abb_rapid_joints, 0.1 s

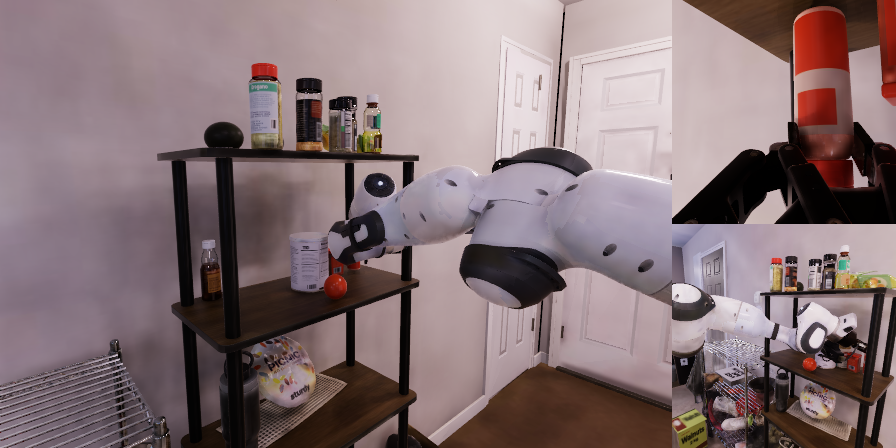R joints 20 67 -56 -63 43 167 12, 920 -220 107, 74 -46 -50, 52 85 0, 39. Camera 116 539 308, 75 -64 -14, -65 -76 -1
MoveAbsJ [20.4,67.4,-55.6,-63.0,43.2,167.4,12.0], vmax, fine, tool0;
g_MoveTo 39.3;

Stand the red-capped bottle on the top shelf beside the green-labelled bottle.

MoveAbsJ [22.4,64.8,-55.7,-66.3,43.6,167.4,10.6], vmax, fine, tool0;
g_MoveTo 0.0;
